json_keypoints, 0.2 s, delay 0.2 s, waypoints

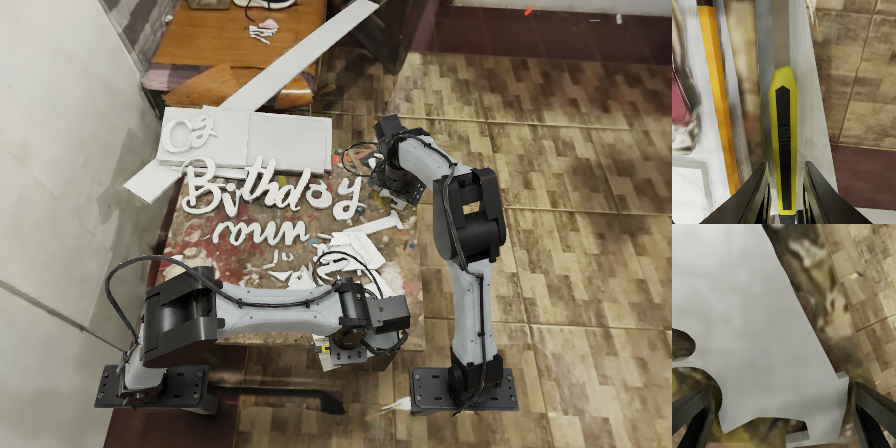R 460 -203 14, 18 -10 -98, -47 -88 1, 86. L 78 -75 36, 0 -1 -100, -100 -9 0, 23. Camera -107 -44 883, 48 -1 -88, 1 -100 1
{"right": {"points": [438.9, -190.9, 131.6, 485.5, -156.5, 13.9, 435.2, -249.9, 14.5]}, "left": {"points": [77.6, -73.3, 155.7, 56.1, -76.5, 35.7, 99.1, -72.7, 35.7]}}

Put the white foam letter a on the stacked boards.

{"right": {"points": [449.0, -191.0, 161.6, 495.4, -156.3, 43.9, 445.2, -249.9, 44.5]}, "left": {"points": [76.0, -74.5, 194.1, 56.4, -86.2, 74.4, 98.9, -82.4, 74.7]}}
